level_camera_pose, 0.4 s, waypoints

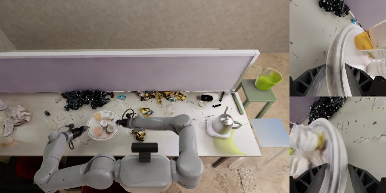R -231 1220 602, -71 63 32, 70 70 15, 35. L -458 1216 552, 50 63 60, 69 -71 16, 33. Camera 1333, -2 82 57, 100 2 0
R442805400429563532570570515035 L385804388550563560569429516033

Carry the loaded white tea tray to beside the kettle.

R481802397434563541571571506000 L424802392558563552571430506000
